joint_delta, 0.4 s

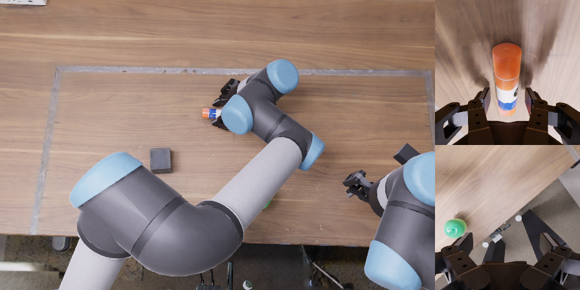R joints -204 -118 117 -90 -89 18, 329 -245 312, 3 1 -100, -67 -74 -2, 85. L joints -218 -50 85 -107 -66 51, 631 54 25, 2 50 -87, -100 5 1, 45. Camera 158 49 1246, 30 0 -95, 2 -100 0

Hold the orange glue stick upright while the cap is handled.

L501500501498500500496
